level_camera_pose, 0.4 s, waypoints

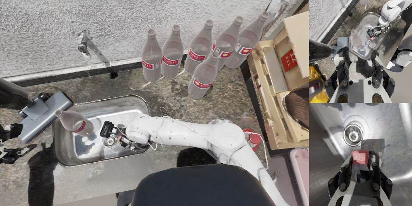R -156 1025 141, -45 89 -3, 25 16 95, 44. L -399 661 92, 55 64 53, 69 0 -72, 62. Camera 1053, 0 95 30, 100 0 0
R461756285455589497525516595044 L400665273555564553569500428062

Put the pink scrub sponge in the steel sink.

R461757285455589497525516596040 L400665273555564553570500428064
